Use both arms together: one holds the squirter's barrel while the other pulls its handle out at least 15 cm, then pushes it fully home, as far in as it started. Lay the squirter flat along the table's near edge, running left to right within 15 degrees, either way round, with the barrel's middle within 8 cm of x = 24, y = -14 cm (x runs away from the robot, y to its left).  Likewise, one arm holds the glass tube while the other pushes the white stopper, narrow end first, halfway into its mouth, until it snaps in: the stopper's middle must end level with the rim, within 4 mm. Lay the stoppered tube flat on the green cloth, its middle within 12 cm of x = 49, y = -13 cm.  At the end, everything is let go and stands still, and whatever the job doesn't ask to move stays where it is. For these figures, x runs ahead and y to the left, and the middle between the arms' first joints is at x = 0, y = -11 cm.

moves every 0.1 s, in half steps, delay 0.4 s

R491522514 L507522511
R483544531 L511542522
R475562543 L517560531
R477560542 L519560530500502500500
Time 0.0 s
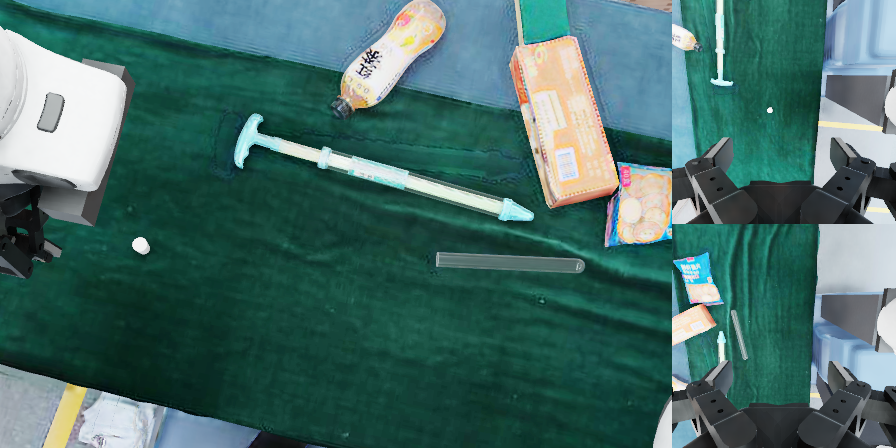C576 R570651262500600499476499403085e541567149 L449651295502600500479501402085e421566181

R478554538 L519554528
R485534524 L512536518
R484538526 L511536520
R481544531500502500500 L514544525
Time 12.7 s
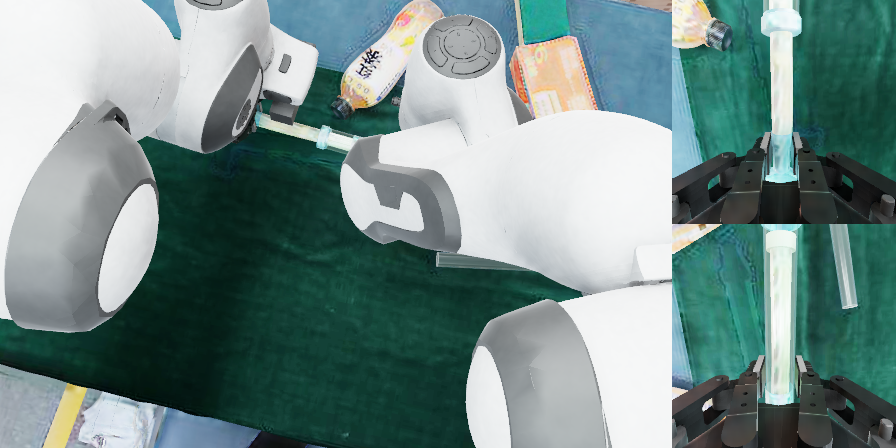C576 R529752333500600500471500404025e545605256 L474752349500600500471500404017e450601281

L517502494
L513502495
L508502498
L506502499
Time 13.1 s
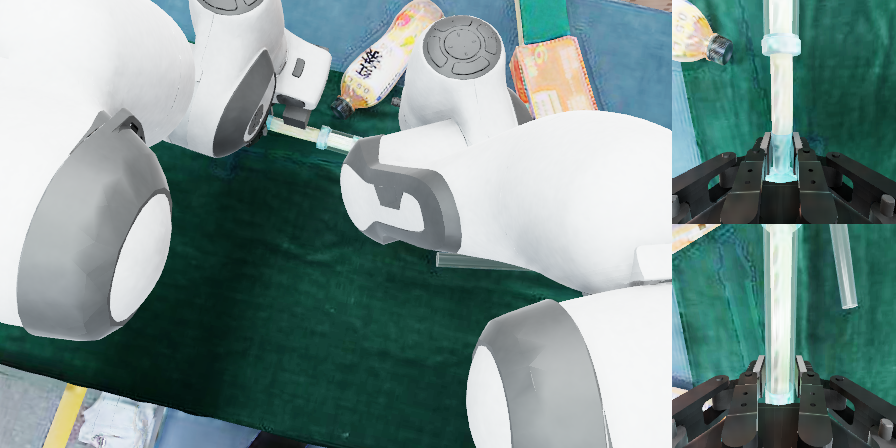C576 R529752333500600500471500404025e545605256 L477752348500600500471500404017e452601281

L506502499
L506502499
L505502497
L505502497
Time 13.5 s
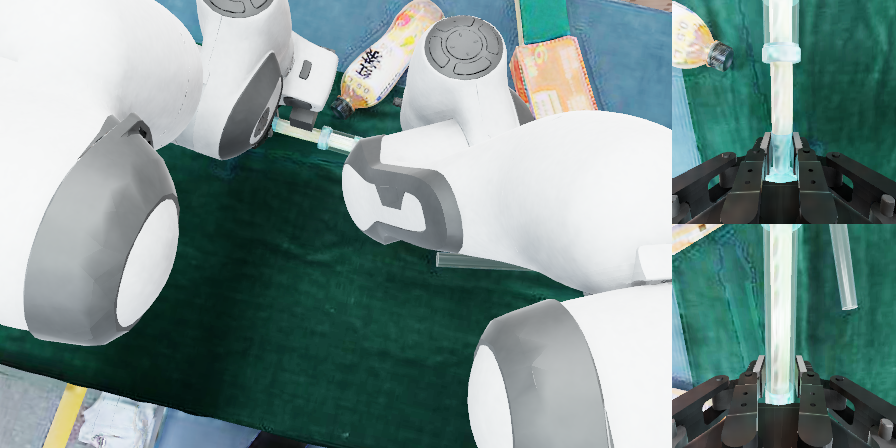C576 R529752333501600500471500404025e544604255 L478752348500600500471500404017e453600280

L505502497
L505502497
L505502497
L504502499
L504500499
L504500499
L506500499
R490502476 L498502472
R483504453500498502490 L490504447
R476502434 L481502426500498500490
R477498438502496501490 L481498428502496500490
R480498439 L484498432
R480500439 L484502432
R479502437502498500490 L484502432500498498490
R480500439 L484500432
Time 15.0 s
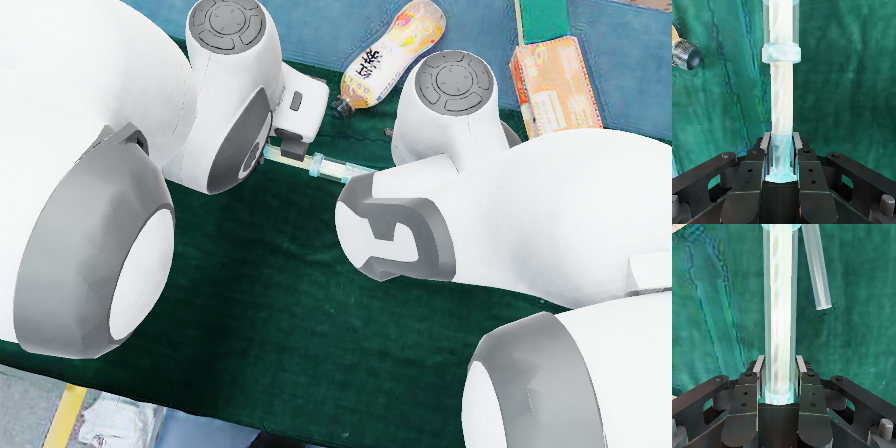C576 R525753321500600499472499404025e543601253 L474753336499600499472499404017e453597278

R480500439502496500490 L484500432502498500490
R479500437 L486500429
R479500437 L486500431502498500490
R479500437500498500490 L484500432
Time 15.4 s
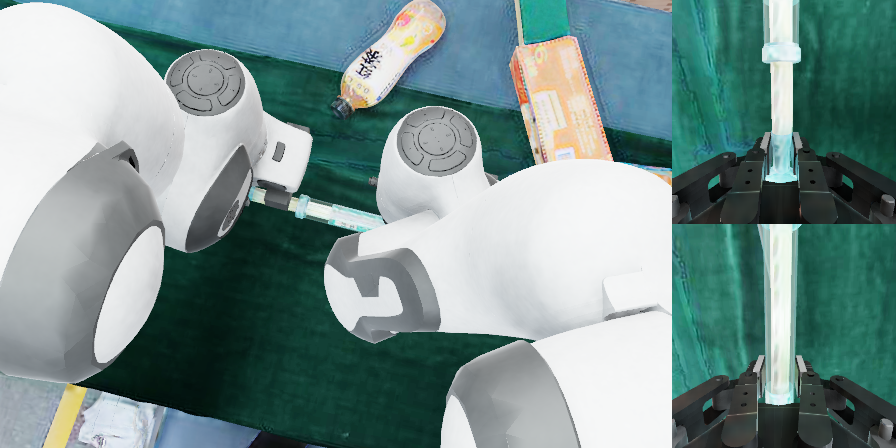C576 R521753308500600500473500404025e539597250 L470753322499600499474499404017e452593275

R480500439 L484500432500496498490
R480500439502496500490 L486500433
R482500439 L486500433
R479500437 L484500432502498500490
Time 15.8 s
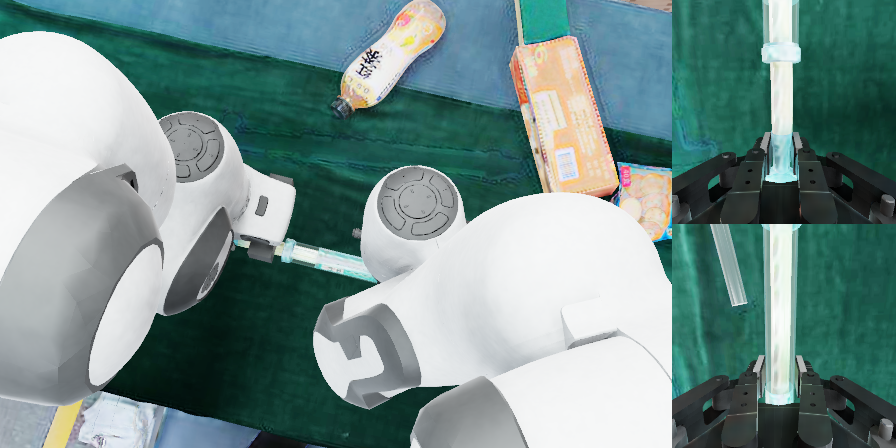C576 R517754295500600499475500403025e534594247 L465754307499600500475499403017e453591273

R480502439500498502490 L484500432
R482508441 L487506435502498500490
R482514441500498500490 L487514437
R482516441 L487518435501498498490
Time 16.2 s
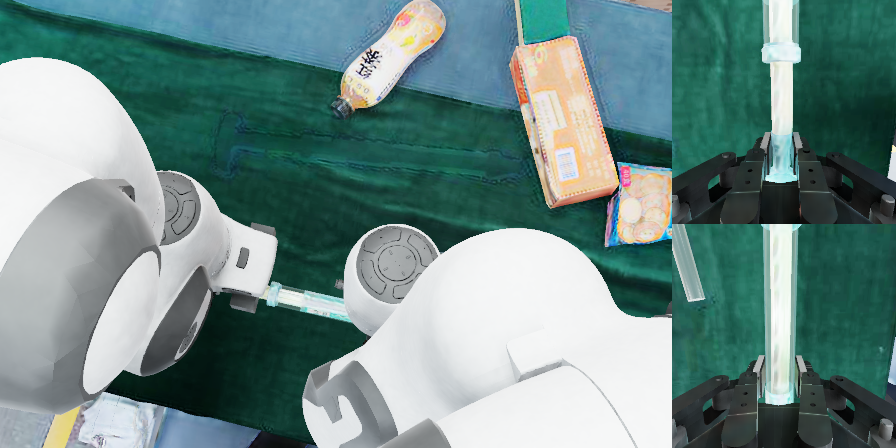C576 R512755281501600500477500403025e529592244 L461755293499600499477499403017e453590273

R486530456 L490532449
R494540473502498500490 L497540468
R497542486 L502542483500498498490
R497532488 L503532485
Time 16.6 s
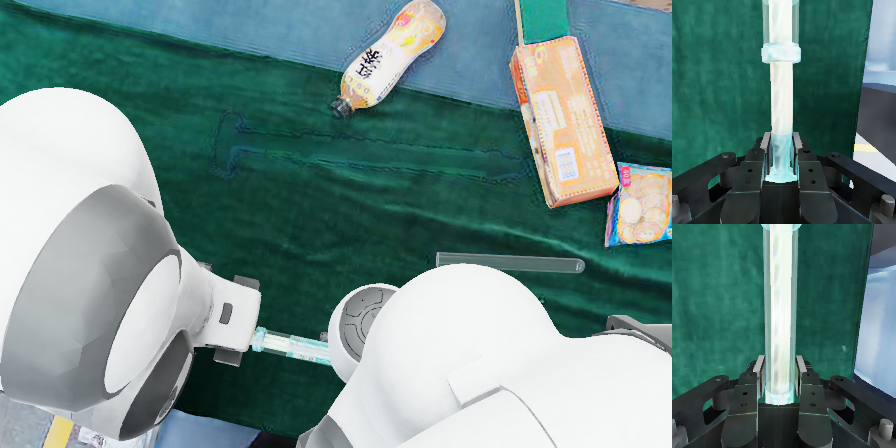C576 R508757268500600499478499402025e523594243 L457757279499600500478499402017e456595275

R498516492 L502514491
R500516500 L503514497
R503518503 L506518501
R503520503 L506520501
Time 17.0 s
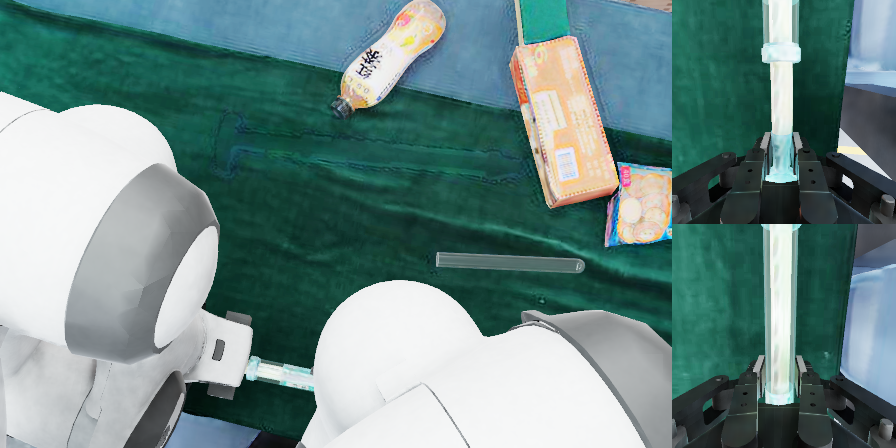C576 R507765263500600500479500402025e517600245 L455765274499600499479499402017e458604280

R500516502 L506516499
R500514502 L506512499
R500514502 L506514501
R500516502 L506516501
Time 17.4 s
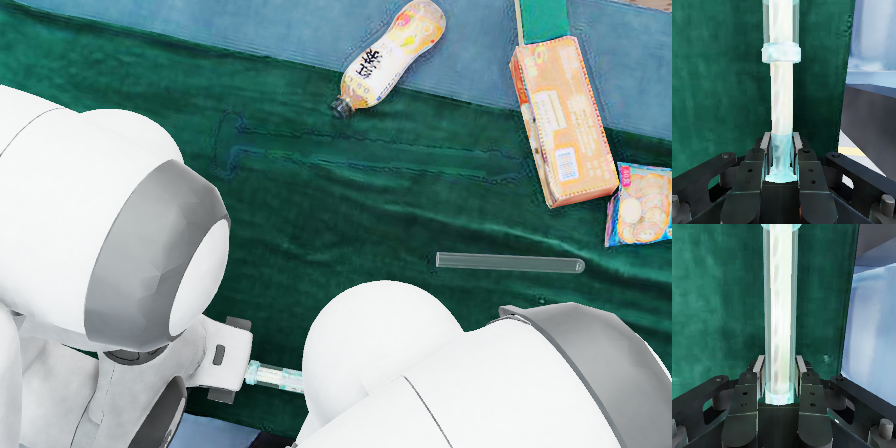C576 R507768263500600500479500402025e515603246 L455768273499600499479499402017e459608282

R500510502 L506510501
R500504502500500500523 L506502499501500498523
R500500502500500500523 L506498499501500498523
R500500502500500500523 L506498499500500498523
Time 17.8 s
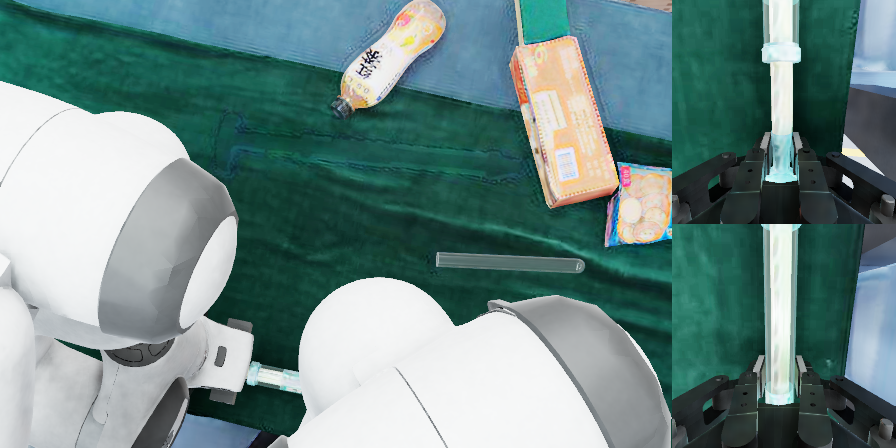C576 R507771263500600500479500402025e514606247 L455771273499600499479499402017e459611283

R506500499500500500515 L500500498500500500516
R510500498500500500506 L498500500500500500507
R508500498
R506500499
